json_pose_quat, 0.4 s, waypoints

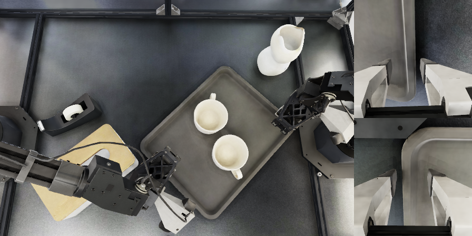R 69 -323 31, 1 0 -100, -71 71 -1, 32. L -69 31 36, 34 -14 -93, -64 69 -34, 30. Camera -127 -1 691, 28 -3 -96, -1 -100 2
{"right": {"position": [0.069, -0.323, 0.031], "rotation": [0.005, -0.381, 0.924, -0.004], "gripper": 0.032}, "left": {"position": [-0.069, 0.031, 0.036], "rotation": [0.135, -0.372, 0.909, -0.133], "gripper": 0.030}}

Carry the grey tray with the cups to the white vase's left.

{"right": {"position": [0.067, -0.328, 0.020], "rotation": [0.002, -0.374, 0.928, -0.007], "gripper": 0.031}, "left": {"position": [-0.062, 0.033, 0.018], "rotation": [0.143, -0.380, 0.906, -0.124], "gripper": 0.029}}
